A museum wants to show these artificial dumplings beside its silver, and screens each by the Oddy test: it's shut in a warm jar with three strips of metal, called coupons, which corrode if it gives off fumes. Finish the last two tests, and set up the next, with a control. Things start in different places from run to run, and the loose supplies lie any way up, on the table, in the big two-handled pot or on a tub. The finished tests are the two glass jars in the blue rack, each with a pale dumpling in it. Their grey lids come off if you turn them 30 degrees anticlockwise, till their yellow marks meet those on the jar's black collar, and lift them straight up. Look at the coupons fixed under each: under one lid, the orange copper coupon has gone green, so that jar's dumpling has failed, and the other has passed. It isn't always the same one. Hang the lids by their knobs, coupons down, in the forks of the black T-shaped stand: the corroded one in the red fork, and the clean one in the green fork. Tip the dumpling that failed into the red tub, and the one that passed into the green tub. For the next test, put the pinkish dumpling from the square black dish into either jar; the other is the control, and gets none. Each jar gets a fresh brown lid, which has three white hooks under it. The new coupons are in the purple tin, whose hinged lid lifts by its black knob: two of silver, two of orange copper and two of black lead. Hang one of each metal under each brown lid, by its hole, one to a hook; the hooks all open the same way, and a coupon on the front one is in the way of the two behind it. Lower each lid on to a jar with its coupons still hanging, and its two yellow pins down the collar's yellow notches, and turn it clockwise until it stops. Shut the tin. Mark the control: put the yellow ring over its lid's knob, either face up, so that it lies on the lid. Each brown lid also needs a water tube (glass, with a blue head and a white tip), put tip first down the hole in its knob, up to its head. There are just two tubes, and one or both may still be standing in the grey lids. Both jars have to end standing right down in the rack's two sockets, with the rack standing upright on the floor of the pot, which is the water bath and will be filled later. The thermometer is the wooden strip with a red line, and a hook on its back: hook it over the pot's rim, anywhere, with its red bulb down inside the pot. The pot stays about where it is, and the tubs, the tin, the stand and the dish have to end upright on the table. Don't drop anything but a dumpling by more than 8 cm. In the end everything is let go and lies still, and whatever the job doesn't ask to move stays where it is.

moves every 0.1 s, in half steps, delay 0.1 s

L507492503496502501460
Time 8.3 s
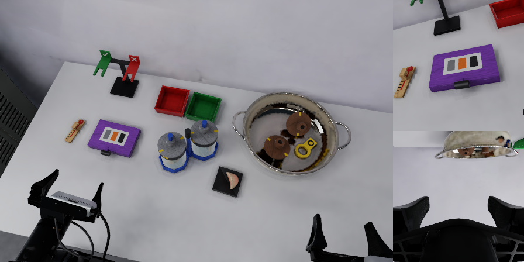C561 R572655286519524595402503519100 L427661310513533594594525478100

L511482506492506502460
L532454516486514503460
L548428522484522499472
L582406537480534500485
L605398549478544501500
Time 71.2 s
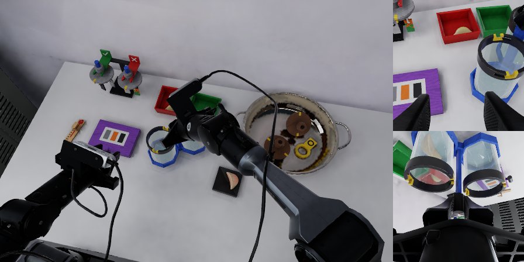C561 R482665345465580549424506436016 L446649323533552579592502460039

R496504499
R498504498
hold
hold
hold
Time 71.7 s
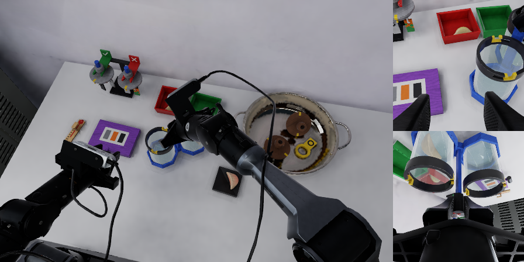C561 R481665344465580548424505436016 L446649323533552579592502460039

hold
R500510502
R500524502
R500530502
R500534502
R502534500
R502532500
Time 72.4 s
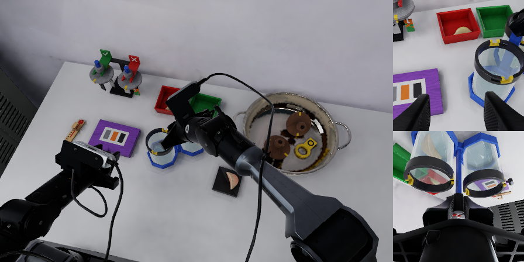C561 R481668345465580548424505436016 L446649323533552579592502460039

R502522500
R502514500
R502508500
R502508500
R502506500
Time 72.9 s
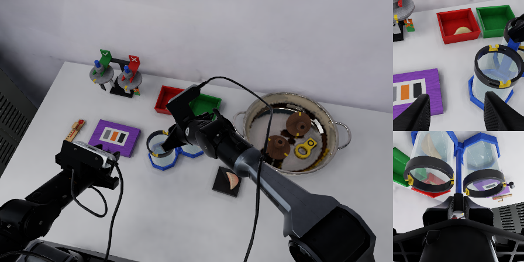C561 R481671345465580548423505436016 L446649323533552579592502460039

R502508500
R502506500
R502506500
R502506498
R502506498
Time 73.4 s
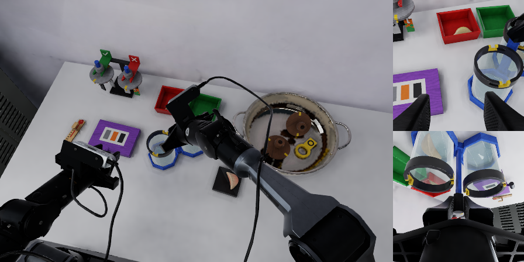C561 R481671345465580549424506435016 L446649323533552579592502460039

R502504498
R502504500
R502504498
R502504498
R502504498
R502504498
R502504498
R500504498498500500540
R500504498498500500540
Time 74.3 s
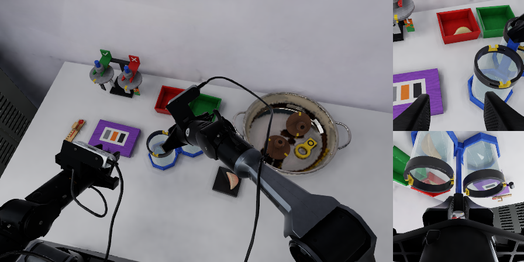C561 R481671345464579549424506435020 L446649323533552579592502460039

R502504498498500500540
R505512495495500497540
R505514495495498497535
R505512495495498497520
R503512495497498497506
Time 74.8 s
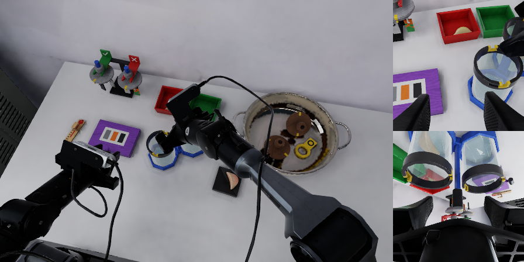C561 R480670345463578550424505436090 L446649323533552579592502460039

R505512497
R504508499
R504508499
R504506499
R502504498
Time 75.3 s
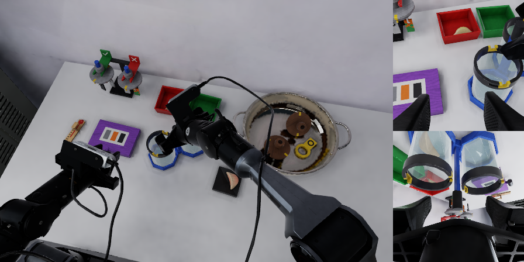C561 R480670345463579549424505435093 L446649323533552579592502460039

R510488488
R520470479
R527454472
R529442471504502501500
R522452479509502502500
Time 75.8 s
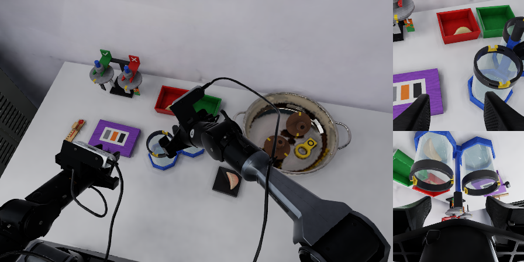C561 R484667341464580548424505435093 L446649323533552579592502460039

R515466484511502504500
R511480494513502503500
R508484498513502503500
R509484502513502503500
R509482502515502505500
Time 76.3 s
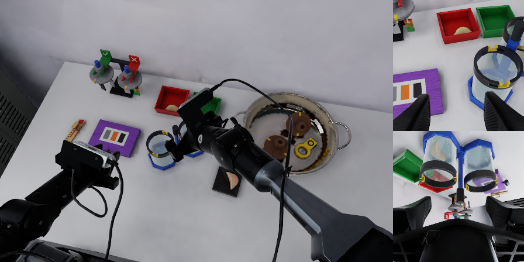C561 R488664338464578552424508436093 L446649323533552579592502460039

R513488505522502507500
R516492509526502509500
R519500512536500513500
R520504516540498516500
R521510520544492523500
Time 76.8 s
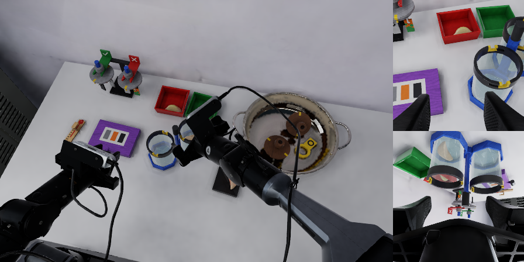C561 R491667339462569562423514438093 L446649323533552579592502460039

R519512520545488527500
R512512520538484535500
R506520517533480538500
R502526518523480542500
R498526517520478543500
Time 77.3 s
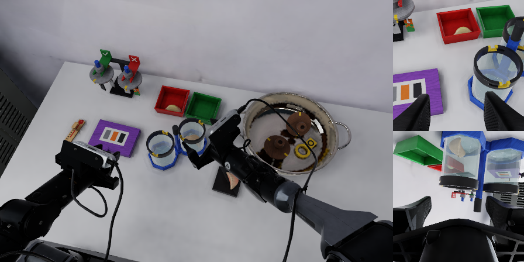C561 R496672344447543573424516437093 L446649323533552579592502460039

R487522515514478538500
R483518514512480534500
R482506510509486523500
R485492507507492513500
R489486504506496507500
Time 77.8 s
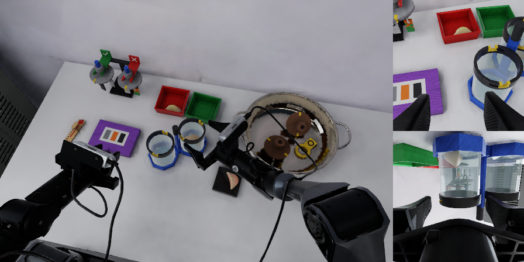C561 R495677347433526570429505430093 L446649323533552579592502460039

R493486504505498505500
R492488502503498505500
R493490504503498505500
R492492502
R494494501
